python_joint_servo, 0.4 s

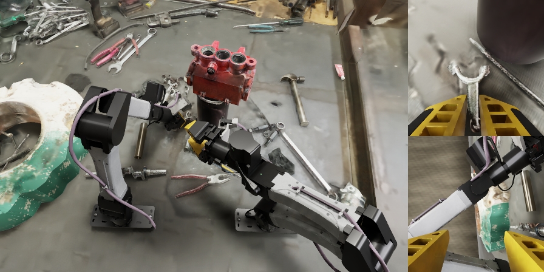R joints 48 42 18 15 -8 90, 190 14 231, 55 82 -15, -10 -11 -99, 57. L joints -11 111 54 -2 29 37, 389 73 19, 35 -56 -75, -84 -54 1, 11. Camera -183 -32 854, 51 1 -86, 3 -100 0
right.servo_j([0.830, 0.738, 0.316, 0.269, -0.147, 1.569])
right.gripper.move(0.057)
left.servo_j([-0.197, 1.935, 0.938, -0.026, 0.511, 0.645])
left.gripper.move(0.011)

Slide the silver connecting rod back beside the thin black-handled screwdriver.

right.gripper.move(0.058)
left.servo_j([-0.197, 1.981, 1.006, -0.051, 0.507, 0.646])
left.gripper.move(0.034)
